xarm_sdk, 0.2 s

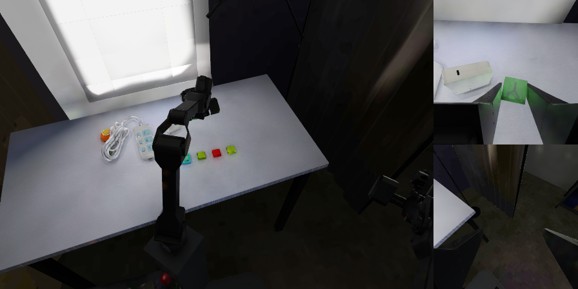R 352 -253 274, 76 -2 -65, -1 -100 1, 86. L 434 492 92, 36 52 -77, 82 -57 0, 28. Camera -167 -27 864, 52 35 -78, 55 -83 0
right.set_servo_cartesian([351.6, -252.9, 274.2, 179.1, -49.4, -0.1])
right.set_gripper_position(850)
left.set_servo_cartesian([434.1, 491.5, 91.6, -180.0, -39.4, 55.5])
left.set_gripper_position(279)

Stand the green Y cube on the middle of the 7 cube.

right.set_servo_cartesian([351.7, -252.8, 274.4, 179.2, -49.4, -0.1])
left.set_servo_cartesian([389.3, 473.0, 99.9, -180.1, -39.4, 52.6])
left.set_gripper_position(171)
